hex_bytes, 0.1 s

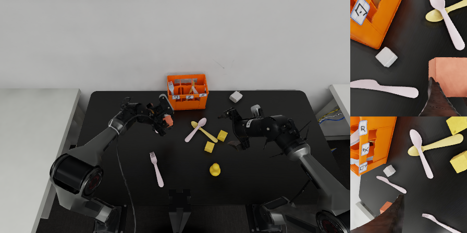R 194 670 368, -39 82 41, 36 55 -75, 100. L -47 731 439, 41 85 32, 42 13 -90, 29. Camera 880, 0 84 54, 100 0 0

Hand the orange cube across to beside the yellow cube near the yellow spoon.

7897958707AA7AB8B500083D8327F67D0811885FFF
